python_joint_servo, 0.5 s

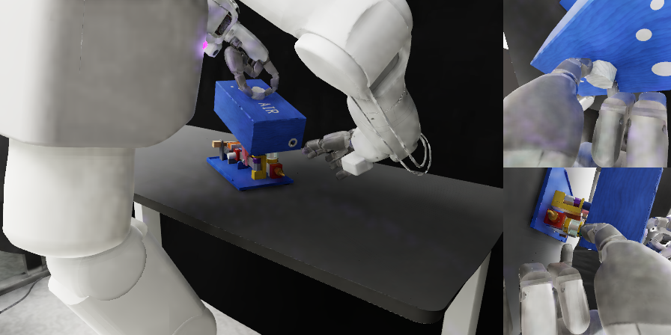R joints 34 -56 35 74 -73 27 25, 371 -197 91, -35 87 -35, -85 -14 50, 25, tips -41 -82 195, -38 -113 194, -19 -80 97, 0 -82 92, 20 -87 81. L joints 134 -8 -54 113 -56 -15 -24, 373 -45 217, -2 -8 -100, 90 -43 2, 30, tips -43 81 196, -42 120 197, -17 78 100, 1 80 93, 21 82 84. Camera -416 -699 347, 73 62 -30, 65 -76 0
right.servo_j([0.601, -0.977, 0.618, 1.291, -1.281, 0.469, 0.431])
right.gripper.move(0.025)
right.move_thumb(-0.041, -0.082, 0.195)
right.move_index(-0.038, -0.113, 0.194)
right.move_middle(-0.019, -0.080, 0.097)
right.move_ring(0.000, -0.082, 0.092)
right.move_little(0.020, -0.087, 0.081)
left.servo_j([2.344, -0.148, -0.948, 1.979, -0.969, -0.267, -0.420])
left.gripper.move(0.030)
left.move_thumb(-0.043, 0.081, 0.196)
left.move_index(-0.042, 0.120, 0.197)
left.move_middle(-0.017, 0.078, 0.100)
left.move_ring(0.001, 0.080, 0.093)
left.move_little(0.021, 0.082, 0.084)

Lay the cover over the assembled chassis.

right.gripper.move(0.026)
right.move_thumb(-0.041, -0.083, 0.194)
right.move_middle(-0.019, -0.080, 0.096)
right.move_little(0.020, -0.088, 0.081)
left.servo_j([2.352, -0.144, -0.947, 2.001, -0.973, -0.268, -0.427])
left.gripper.move(0.000)
